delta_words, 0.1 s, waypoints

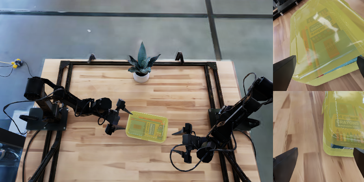R 197 956 163, -82 55 12, 14 -2 99, 71. L -37 973 278, 86 49 -17, -40 41 -82, 80. Camera 1046, 1 91 42, 100 -1 0

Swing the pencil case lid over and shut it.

R right 2 up 4 tipnear 1 tipleft 1 open 2 L left 10 down 2 away 1 tipaway 0 open 1
